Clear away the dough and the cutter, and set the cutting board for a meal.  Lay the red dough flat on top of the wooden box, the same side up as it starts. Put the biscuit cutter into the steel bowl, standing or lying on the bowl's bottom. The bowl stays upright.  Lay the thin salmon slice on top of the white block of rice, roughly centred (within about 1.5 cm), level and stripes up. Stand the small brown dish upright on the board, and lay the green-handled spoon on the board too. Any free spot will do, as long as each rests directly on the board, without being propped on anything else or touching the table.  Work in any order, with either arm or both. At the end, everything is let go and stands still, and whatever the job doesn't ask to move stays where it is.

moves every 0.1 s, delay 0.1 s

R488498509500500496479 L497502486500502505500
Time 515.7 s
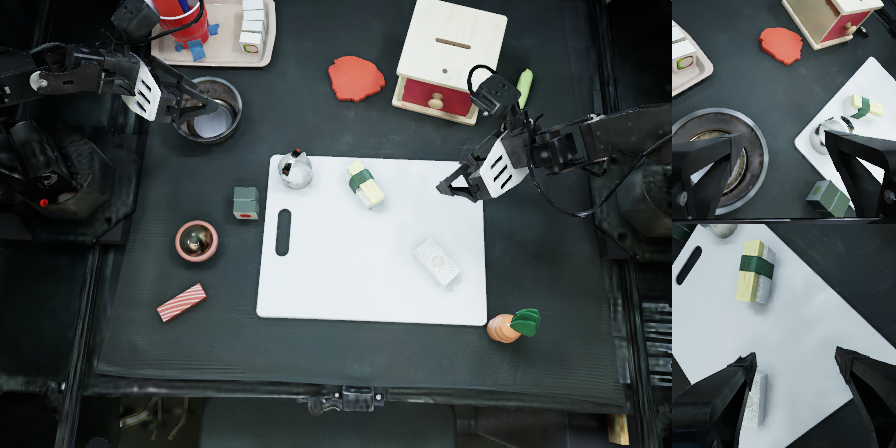C573 R545686325439578511563540567063 L454673352573564525442539571063

R476496517500500491479 L493503473500503509500
R471493519499502492489 L494503469502507510500
R467490520498503492500 L495500469505508511500
R464488521498501491500 L494498471505506511500
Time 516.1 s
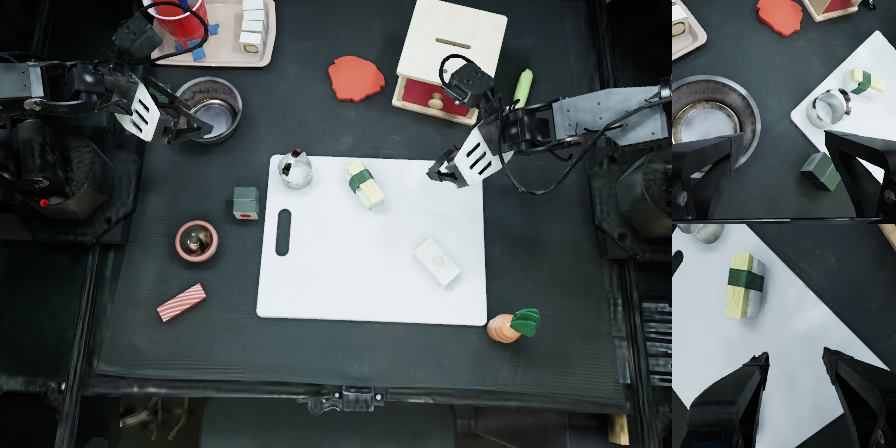C573 R539687330448585512567531568042 L451676343566572521439536570063

R462488524499501491500 L495499466505508511500
R462488525499501491500 L495500466504508511500
R462488525500501490500 L494502466503506512500
R462488525500500490500 L494503466503506512500
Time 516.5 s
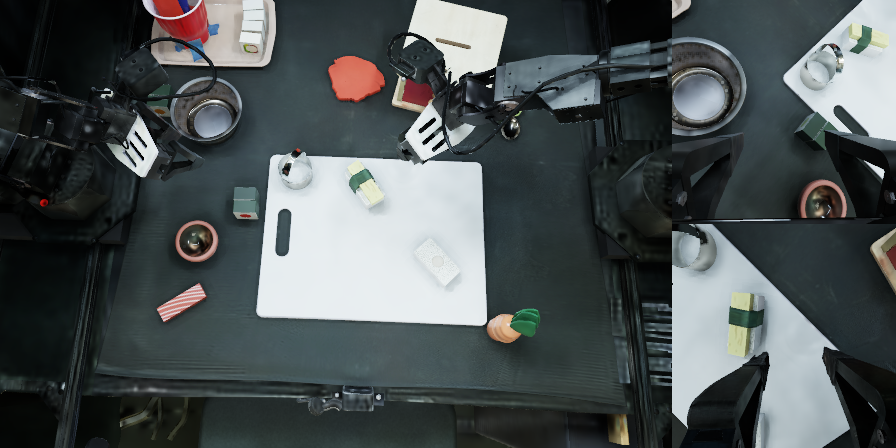C573 R528686338462592511571522567042 L448677331557580518439525575063

R463490527500500489500 L493504464502506512500
R464490529500500488500 L493506463502506513500
R468490527500500490500 L494506466501505512500
R470492528500500490500 L494508465501504512500
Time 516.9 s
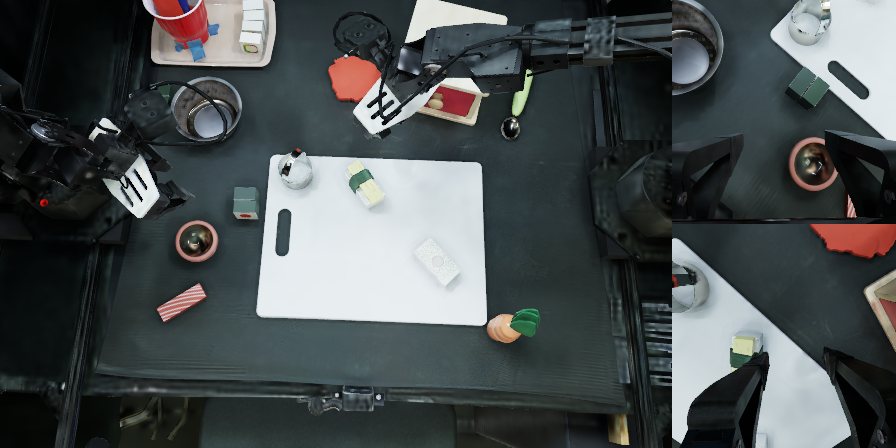C573 R518687348478597510574510567042 L445680318544588517442514580063

R470494530501500490500 L493509463500504512500
R472494530501500491500 L493509464500505512500
R475497531501500492500 L494508468500504510500
R478498533501500493500 L496506472500503509500
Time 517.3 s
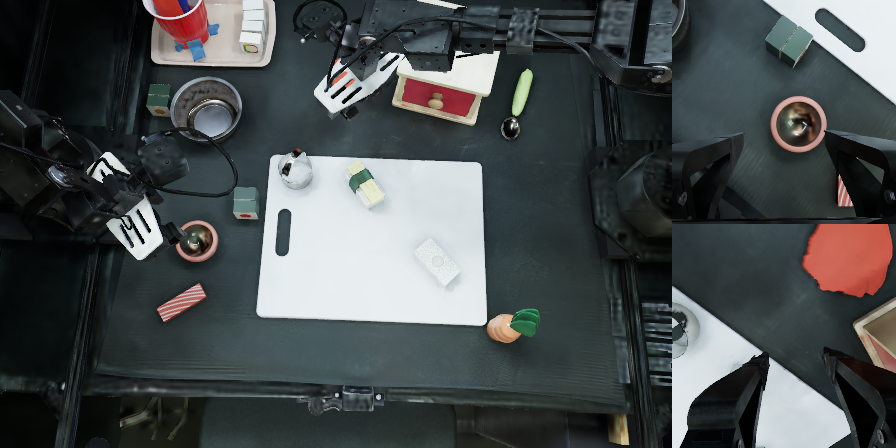C573 R509690357494599509575498566042 L442684306531594515445505583063

R482499531501500493500 L496505475500503507500
R485495525501500496500 L497503480500502505500
R488494521501500497500 L499501488500501503500
R489494517502499499500 L501498494
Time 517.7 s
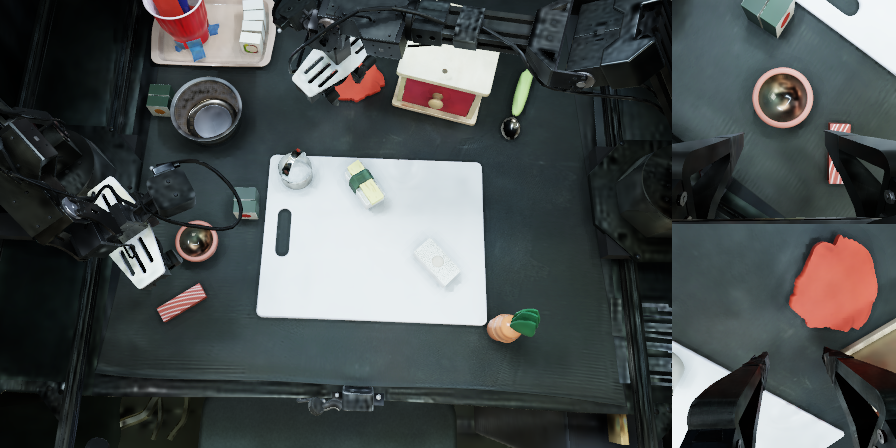C573 R505695366506599508574490567042 L440687299523596515447499585063

R491492515502500500500 L502497497
R492490513502500500500 L502497499
R492488511 L502497498
R493488511501500501500 L502497498
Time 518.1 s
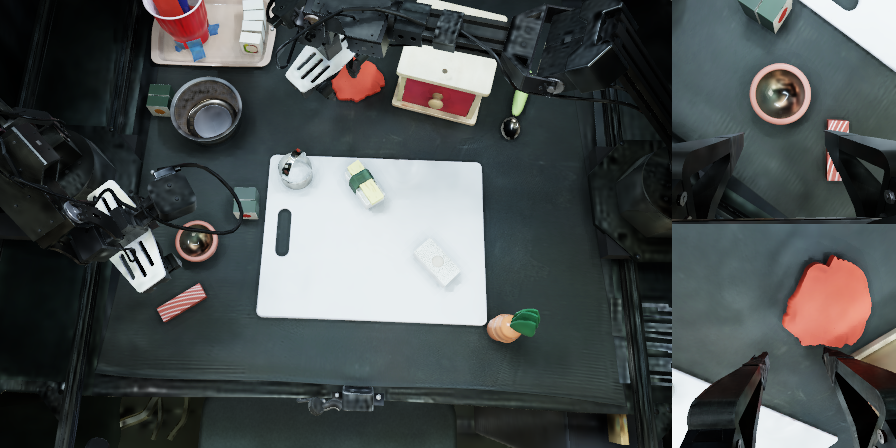C573 R504698370512599508573486567042 L440687298522596515447499585063

R493488511 L502498499
R493487511501500502500
R493487509502499502500
R494485507502499503500
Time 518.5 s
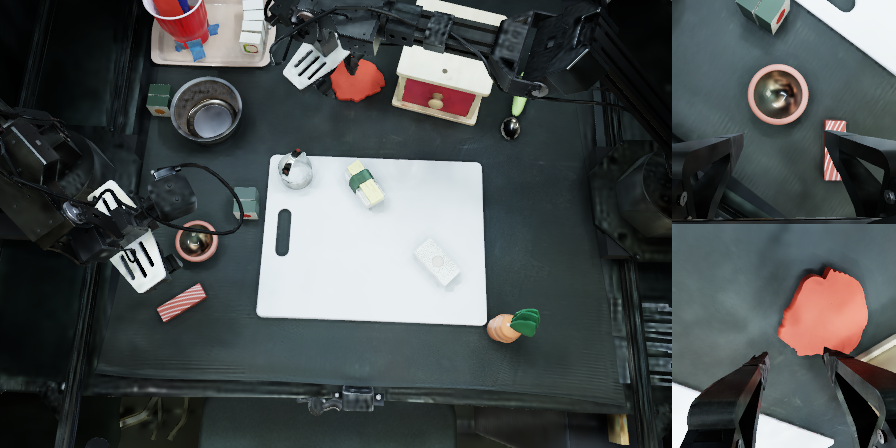C573 R504700373515599507573484567042 L440687298523596515447500585063

R494483505502500503500
R494483503502500504500
R494483503501500504500
R494482503501500504500
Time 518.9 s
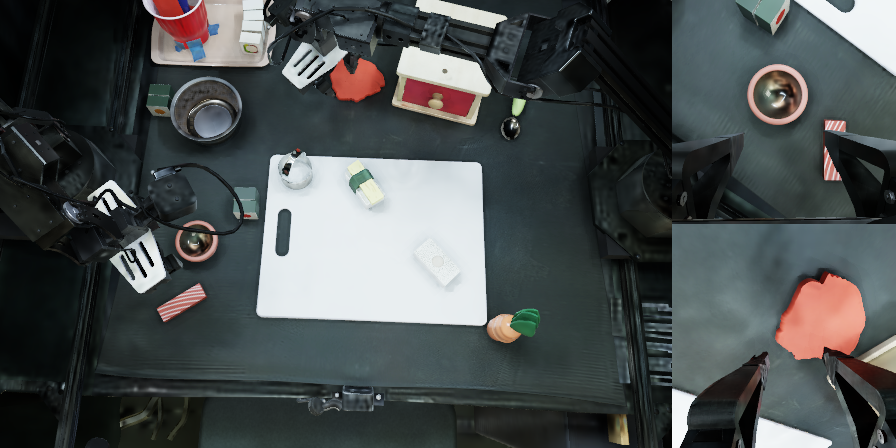C573 R504700373516598508572483567042 L440687298523596515447500585063

R495483503501500504500
R496486503501500503500
R496487501501499503500
R496488501501500503500
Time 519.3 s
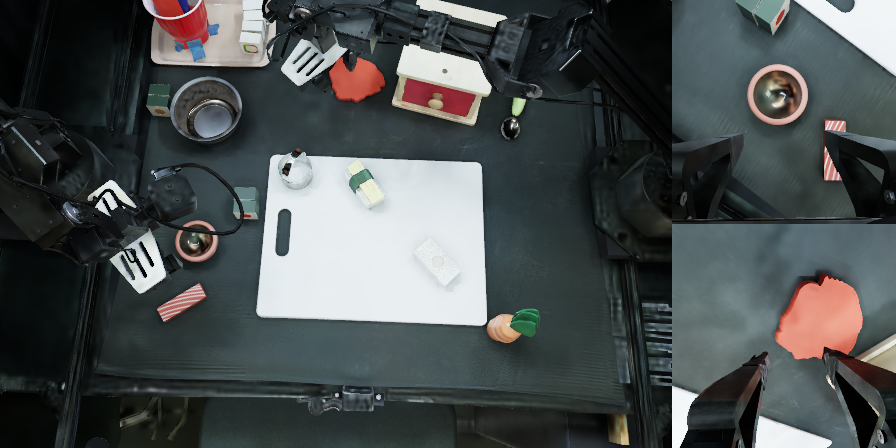C573 R503698374514599508573484567042 L440687298523596515447500585063

R498491501
R499495500
R499498500
hold
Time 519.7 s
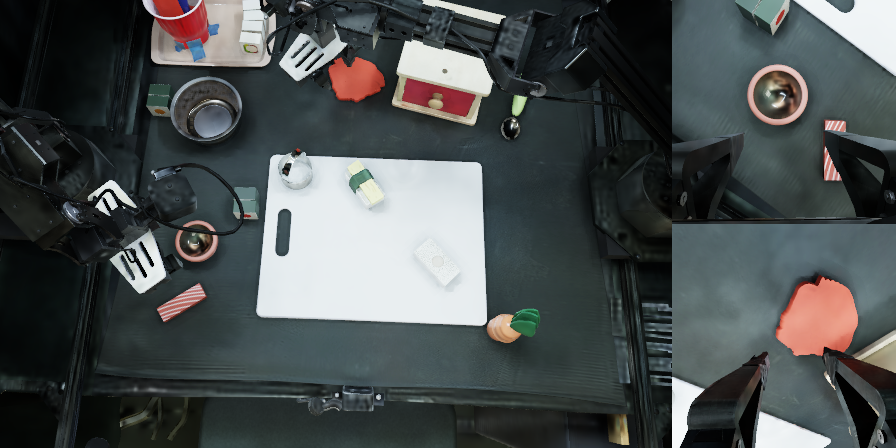C573 R502696374512599509573485567042 L440687298523596515447500585063

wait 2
R500511500 L500508488
R501521499 L499516475
R504527498 L499519468
R504525498 L500521466
